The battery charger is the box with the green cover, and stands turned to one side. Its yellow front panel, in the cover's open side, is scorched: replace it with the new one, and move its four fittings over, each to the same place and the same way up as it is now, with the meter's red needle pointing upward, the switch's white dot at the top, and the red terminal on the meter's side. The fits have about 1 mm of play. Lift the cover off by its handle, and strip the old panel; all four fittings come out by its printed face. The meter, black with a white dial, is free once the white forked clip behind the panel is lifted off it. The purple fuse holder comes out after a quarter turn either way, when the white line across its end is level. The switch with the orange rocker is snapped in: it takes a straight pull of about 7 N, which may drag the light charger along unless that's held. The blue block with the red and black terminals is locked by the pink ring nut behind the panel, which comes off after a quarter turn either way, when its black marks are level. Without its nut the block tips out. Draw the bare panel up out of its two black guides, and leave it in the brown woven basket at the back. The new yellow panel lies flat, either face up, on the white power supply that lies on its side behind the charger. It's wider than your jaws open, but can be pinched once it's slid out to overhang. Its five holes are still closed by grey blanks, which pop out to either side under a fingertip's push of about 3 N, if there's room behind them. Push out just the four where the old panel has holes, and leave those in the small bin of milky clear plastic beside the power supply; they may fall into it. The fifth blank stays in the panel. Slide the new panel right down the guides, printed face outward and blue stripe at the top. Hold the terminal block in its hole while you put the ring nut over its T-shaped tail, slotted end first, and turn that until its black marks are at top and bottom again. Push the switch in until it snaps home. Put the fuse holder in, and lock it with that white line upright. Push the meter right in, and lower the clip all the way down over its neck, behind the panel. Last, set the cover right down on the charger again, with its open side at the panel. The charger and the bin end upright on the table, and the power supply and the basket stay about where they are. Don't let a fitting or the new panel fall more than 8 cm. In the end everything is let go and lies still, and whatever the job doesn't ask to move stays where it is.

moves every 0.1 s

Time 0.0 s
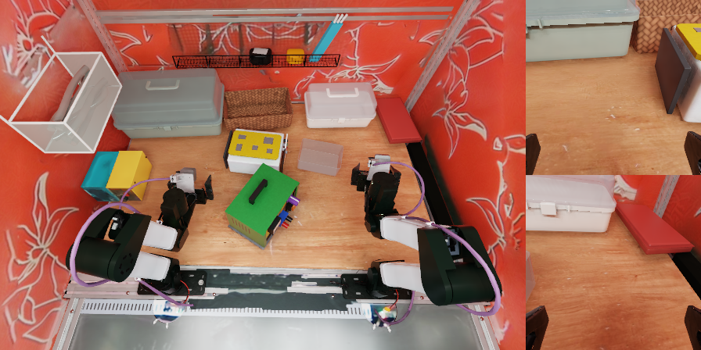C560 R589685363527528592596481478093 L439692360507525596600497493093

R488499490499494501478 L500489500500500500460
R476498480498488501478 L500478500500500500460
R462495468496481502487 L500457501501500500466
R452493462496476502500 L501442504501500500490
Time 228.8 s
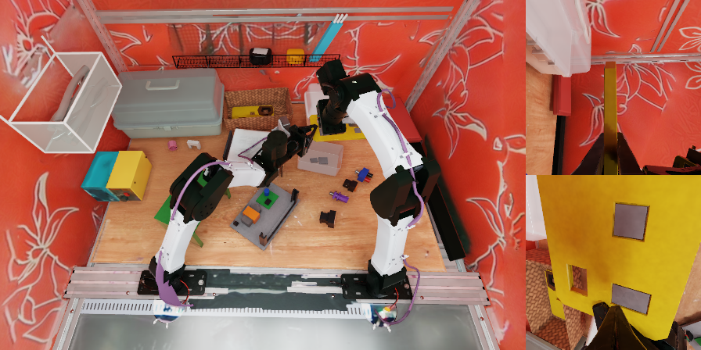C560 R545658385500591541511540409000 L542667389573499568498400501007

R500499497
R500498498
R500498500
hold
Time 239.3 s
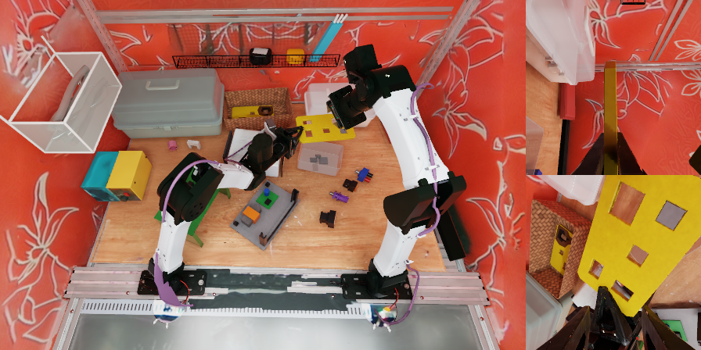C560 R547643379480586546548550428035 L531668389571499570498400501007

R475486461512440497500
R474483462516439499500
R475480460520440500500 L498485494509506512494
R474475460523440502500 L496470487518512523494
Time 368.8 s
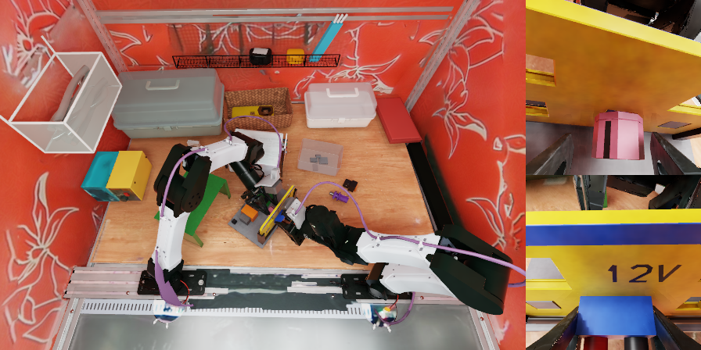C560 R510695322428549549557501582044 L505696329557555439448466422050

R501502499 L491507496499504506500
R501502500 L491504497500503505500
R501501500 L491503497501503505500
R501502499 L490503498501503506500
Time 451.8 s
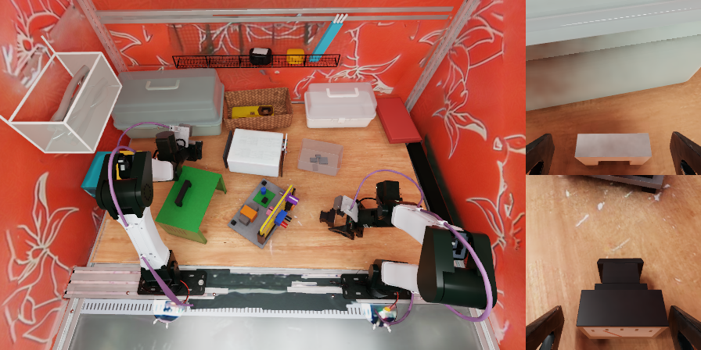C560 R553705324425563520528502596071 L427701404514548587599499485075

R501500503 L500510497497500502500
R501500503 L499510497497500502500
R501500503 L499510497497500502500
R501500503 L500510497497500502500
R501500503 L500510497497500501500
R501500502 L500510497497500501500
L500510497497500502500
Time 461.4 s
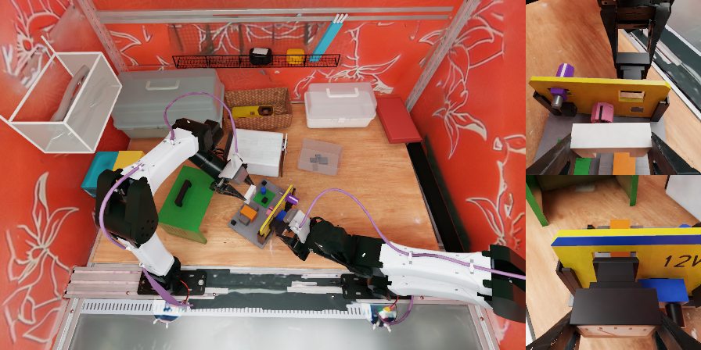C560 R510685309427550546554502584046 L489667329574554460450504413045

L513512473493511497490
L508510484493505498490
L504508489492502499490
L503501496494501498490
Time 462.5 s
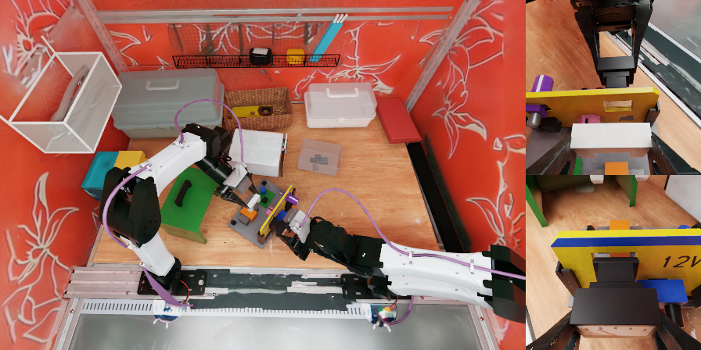C560 R510685309427549547554502584046 L491670325572553455445504417045

L502499497492500499490
L502499497492500499490
L503499497492500499490
L503499496492500499490
L503499496492500499490
L502499497492500499490
L502499497492500499490
R499501500 L502499497492500499490
R498501501 L502499497492500499490
R496501502 L502499497492500499490
R495501502 L502498497493500499490
R494501502501500501490 L503497496494500498490
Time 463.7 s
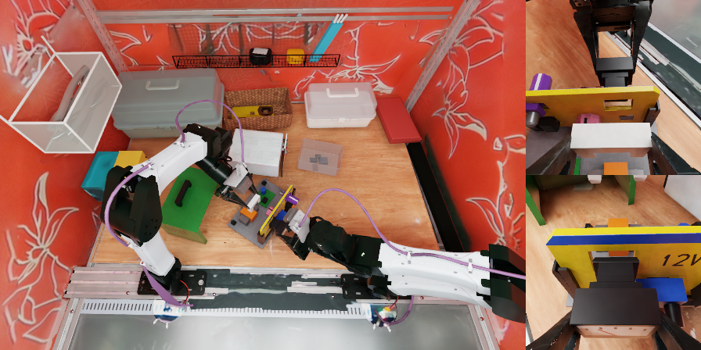C560 R510686309427550547555502584046 L491670326571553454444503417045

R493499503 L502496496494500498490
R492498503501500503490 L502496496494500498490
R492499504 L502496497494500498490
R491499504501500503490 L502496496494500498490
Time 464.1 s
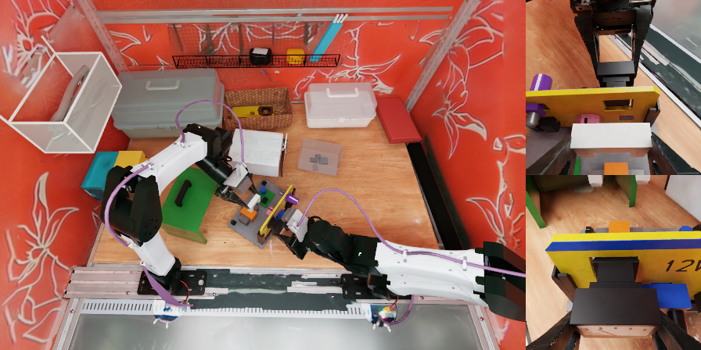C560 R509686310427549547555502584046 L491670326571553454444503417045

R491499505501500503490 L502496496494500498490
R491499505502501503490 L502497496494500499490
R491500505502501503490 L502497496494500499490
R493500504 L502497496494500499490
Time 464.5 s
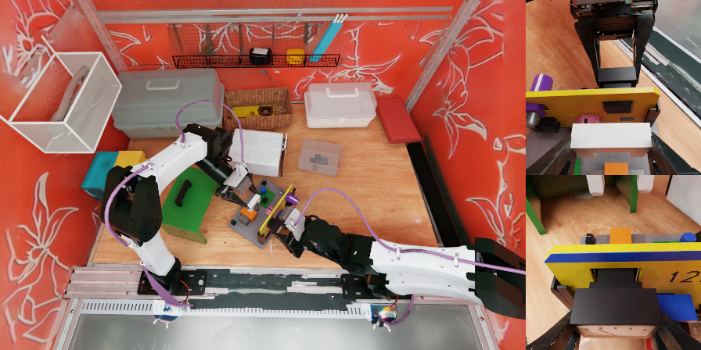C560 R507686311425547547555503584046 L491670326572553454444503417045

R495500503 L502497497493500499490
R498500502 L502497497493500499490
R499500502 L502497497494500499490
L502496498496500498490
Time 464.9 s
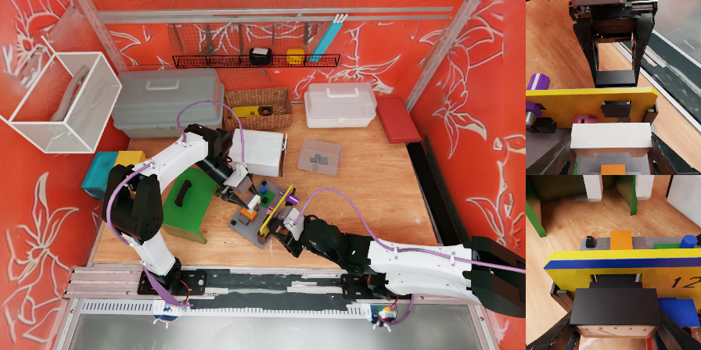C560 R506686311425546548555503584046 L491671325571552453444501417045

L502495498496500498490
L502495498497500498490
L502495498496500499490
L501495498496500499490
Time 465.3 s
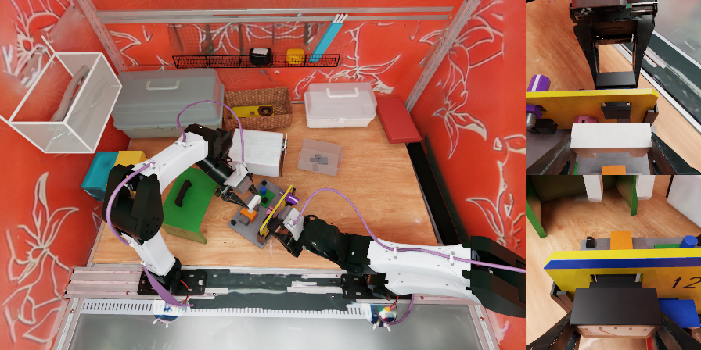C560 R506686311425546548555503584046 L491671325572551453444501417045

L501496499497500499490
L501496499497499499490
L502496499497500499490
L502496499497500499490
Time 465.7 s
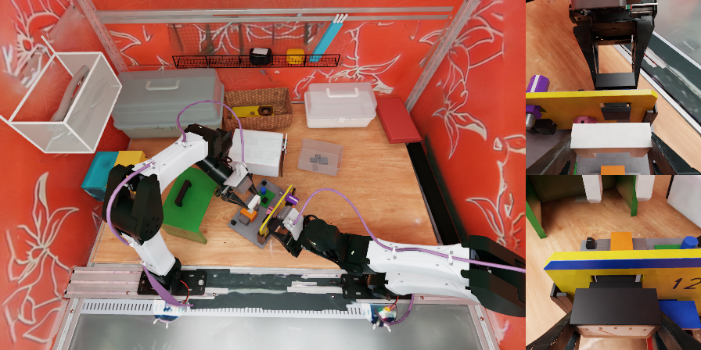C560 R506686312425546548555503584046 L491671325571551453444501417045

R500501501502500499490 L502496499497500499490
R499501502503499498490 L502496499497499499490
R498501503503499499490 L501496499497499499490
R497501503 L501496499497500499490
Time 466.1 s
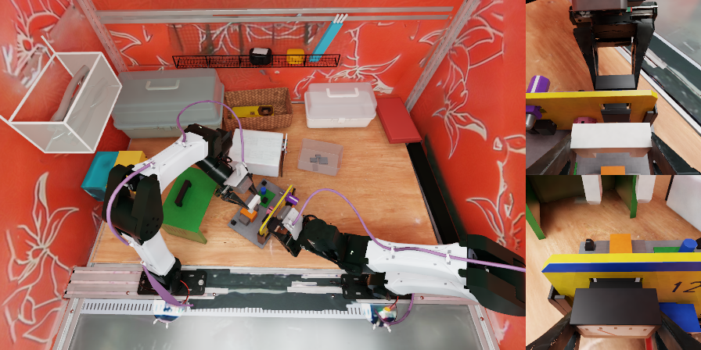C560 R505686312425545548555502584046 L491670325572551453444501417045

R496502503 L501496499497500499490
R496502503501499500490 L501496499497500499490
R495502502 L502497499
R495502502501499500490 L502497499
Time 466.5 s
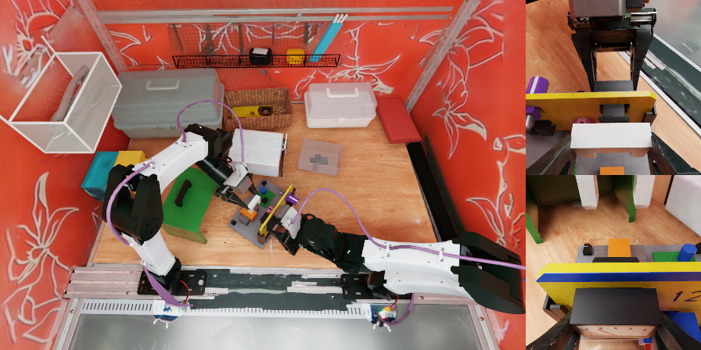C560 R504686313425543549555501583046 L491670325572551452444500417045

R496502501 L502497499
R496502501500499500490 L501497500
R498501501 L501497500
R498501500 L501497500
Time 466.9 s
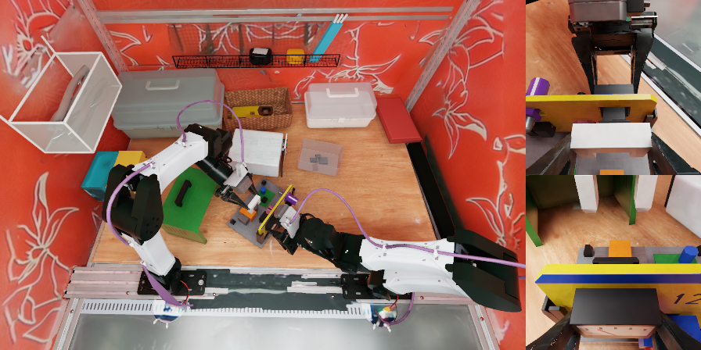C560 R503686314424542550555501583046 L491670325572551452444500417045

L502497500
L502497500
L501498499
hold
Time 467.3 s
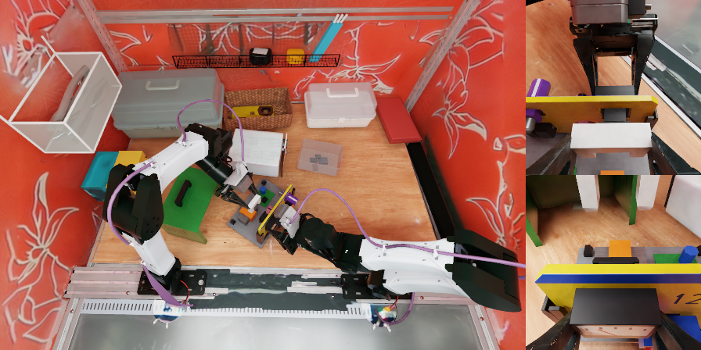C560 R503686314424542550555501583046 L492670325572550452444500417045

hold
L504501497
L508504495497500501490
L511506493496500502490
L514509491496500503490
L514511491495500503490
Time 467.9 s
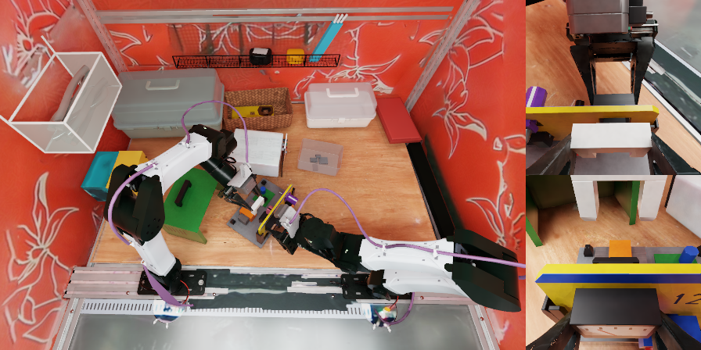C560 R503686314424542549555501584046 L494670323571550450443499418045

L514513491495499504490
L512513491495499504490
L512513492495499504490
L510511493496499503490
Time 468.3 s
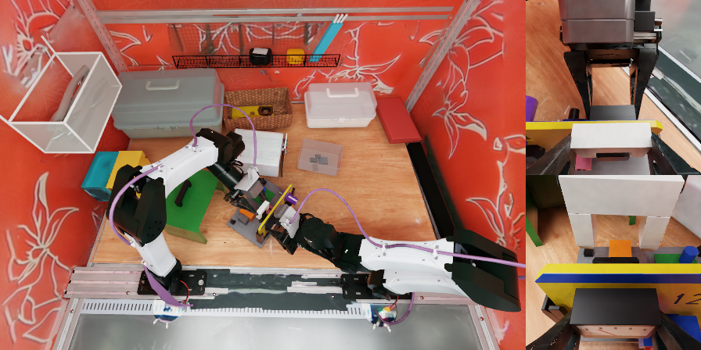C560 R503686314424542549555501584046 L498672321569551449442496418045

L509510494496499503490
L506510496497498502490
L504508497497498502490
L502508498497498502490
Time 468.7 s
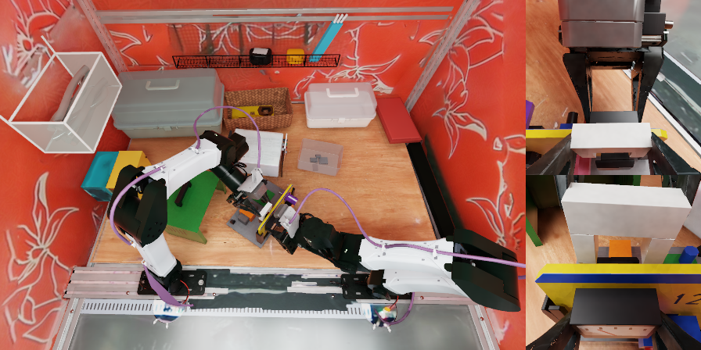C560 R503686314424543549555501584046 L500673320569551448443494418045

L501506498
L501506497
L501506497
L501506497
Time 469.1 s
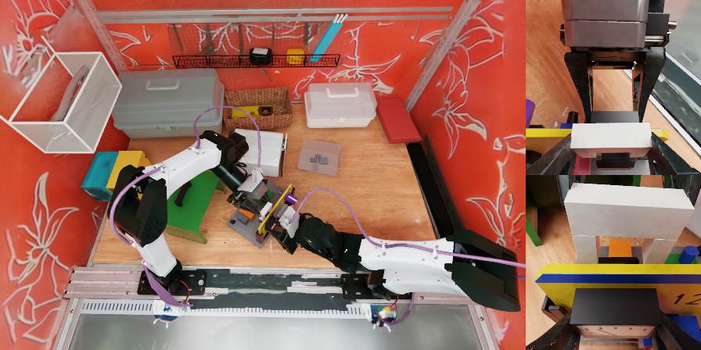C560 R503686314424543549555501584046 L500673320569551449444493418045

L501506497
L501506497
L501505497
L501503498
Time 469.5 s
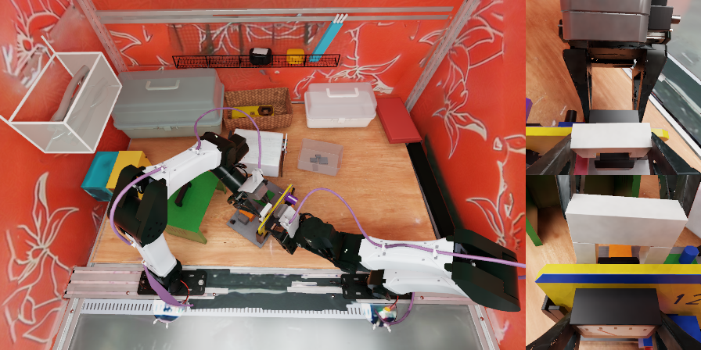C560 R503686314424543549555501584046 L500674320569551449444492417045

L501501498
L501501498
L501501498
L501501498
L501501498
L501501498
L501501498
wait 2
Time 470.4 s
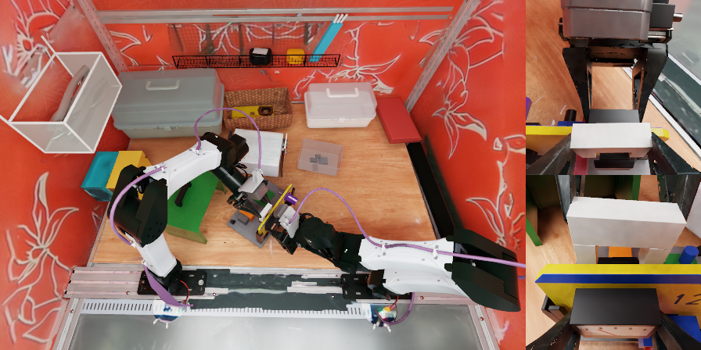C560 R503686314424543549555501584046 L500674320569551449444492417045

hold
hold
L500502499500501499509
L500504499
L500505499
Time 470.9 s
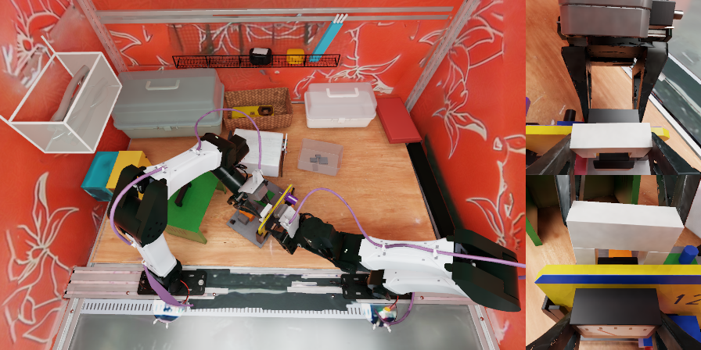C560 R503686314424543549555501584046 L500675320569551449444492417046

L500506498
L500506499
L501506499
L501507499502501498500
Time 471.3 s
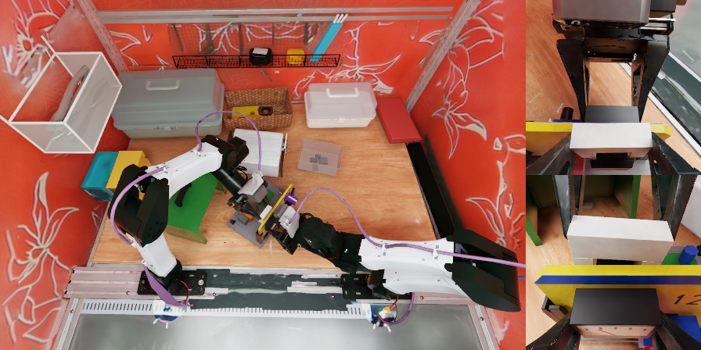C560 R503686314424543549555501584046 L499677319569551448444491417046

L501509500
L501510500502501498500
L501510500502501498500
L501510500503501498500
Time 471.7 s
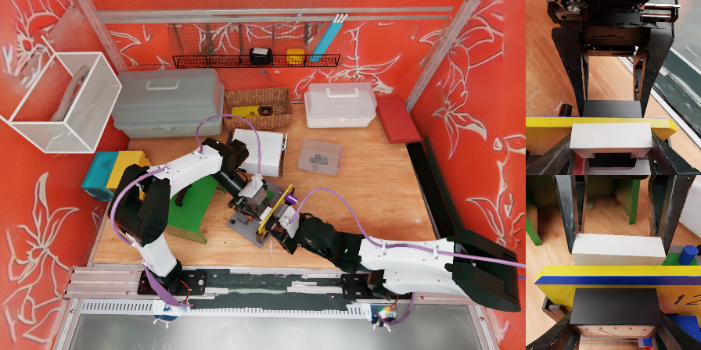C560 R503686314424543549555501584046 L499680319569551449444493417046

L501511499503501498500
L500510499503501498500
L500509500503501498500
L501505500
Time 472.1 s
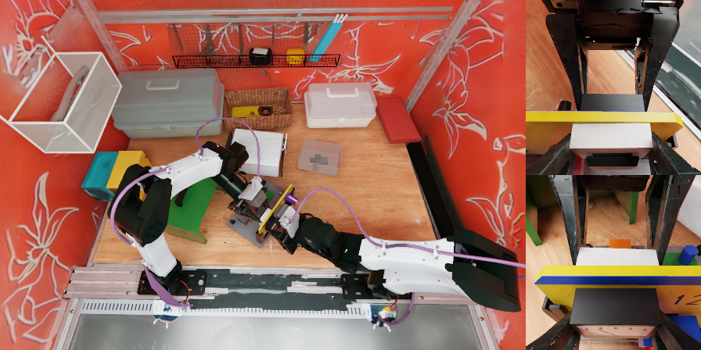C560 R503686314424543549555501584045 L499682319570551450444495417046

L500505500
L500505500
L500504500
L500504500
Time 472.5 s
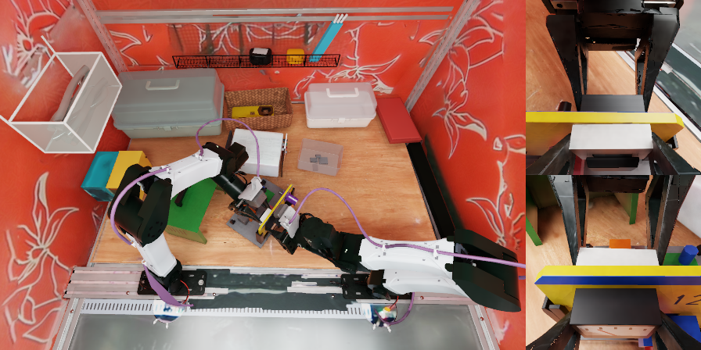C560 R503686314424543549555501584045 L500682319571550450444495417046

L500504500
L500504500
L500504500
L500504500
L500504500
L500504500
L500504500
L499504500
R500501500500500500527 L499504500503501501530
R500501500500500500527 L499504500503501501530
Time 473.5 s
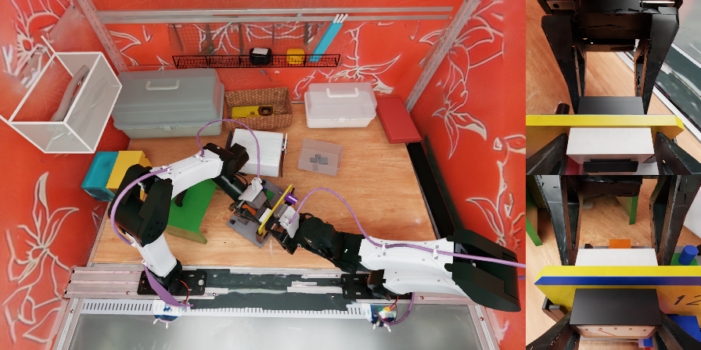C560 R503687314425543549555501583058 L500683318570550449444495417065

R501501500500500500525 L499503502502501501521
L499501505503500500500
R500498499 L499500505503500500500
R500498499 L499500505503500500500
R500498499 L499500505503500500500
R510499494500501500500 L489495514505501501500
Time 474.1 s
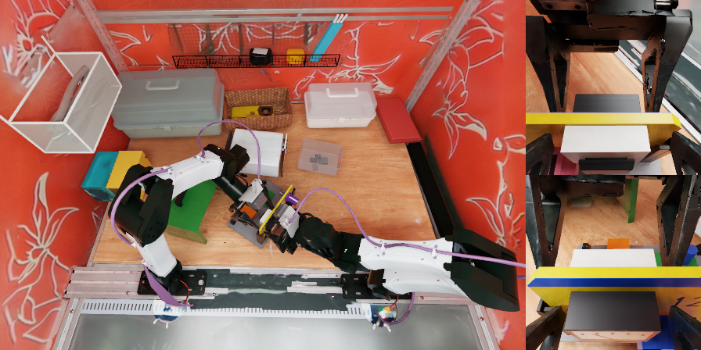C560 R503687314425544550555501583071 L500683318570550449443494418075

R519499490500502499500 L478489522507502502500
R523489487500502500500 L474470524507501502500
R525486485500502500500 L472453522507500503500
R524485489498500496500 L457454517506487511500
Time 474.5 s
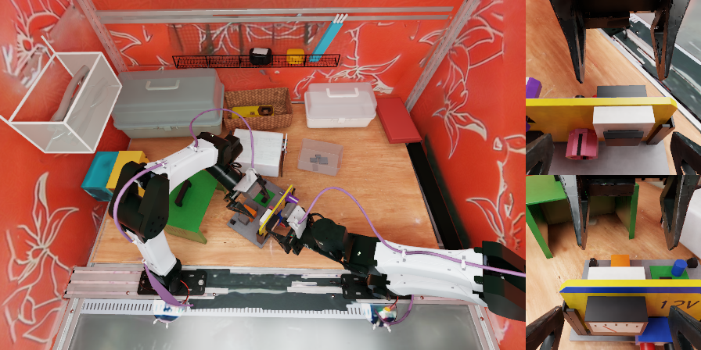C560 R506677311422537550554502584071 L496675324571551451444499417075

R523484493497498493500 L441460513504474519500
R526494502495493493500 L427471512504461524500
R530502508495489495500 L424482511502454525500
R534512506497484497500 L428497509498450524500
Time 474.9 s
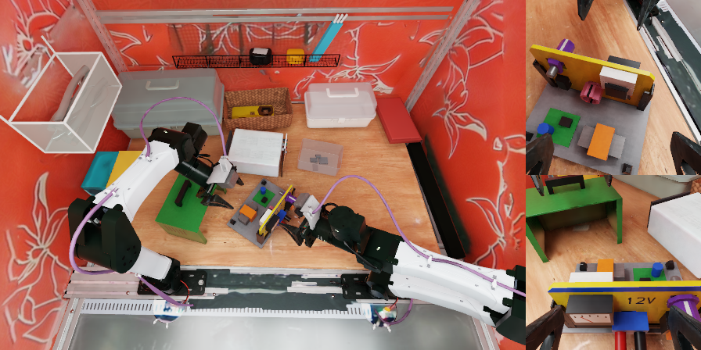C560 R515671317422537550555503583071 L477664327575563480476497403075

R530514497498479499500 L432506512497448523500
R525519486499473499500 L434509514498446520500
R523527481499470498500 L435507515501445517500
R522530481498466496500 L435507514502443514500
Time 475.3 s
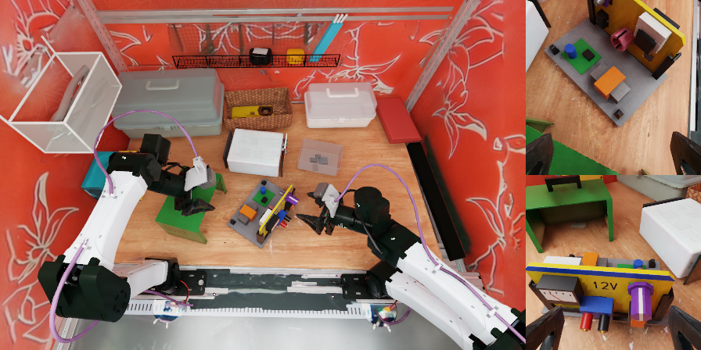C560 R526670322416535542545501589071 L459665327567573513526494404075

R521527481498463497500 L436506513503443512500
R522516484499465506500 L437506512504442510500
R523495487503469517500 L436506511505442508500
R517495484506476522500 L439504509506445506500
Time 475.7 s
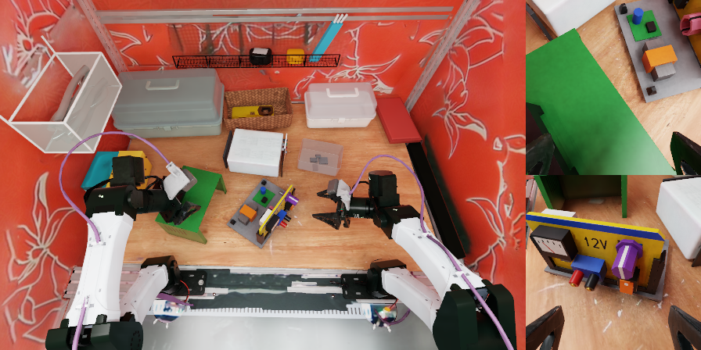C560 R537678326410536522526505596071 L444667326548576545571498429075

R508501480507481521500 L442502508507448504500
R498503476505486516500 L457500509506463504500
R495501477502490511500 L469498510504475504500
R496496481500494508500 L481497511502487503500
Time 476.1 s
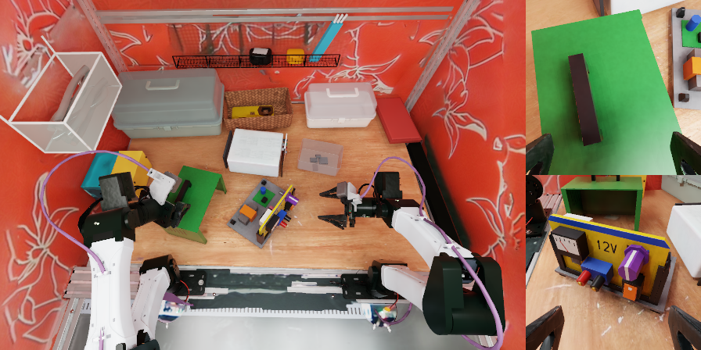C560 R539678324404525514515500599071 L436668326532574559589498454075

R497492484499495507500 L488497510502492501500
R497493485498496506500 L489497509502494502500
R498495486496497505500 L489496509503494503500
R498496487496497505500 L489496509503495503500
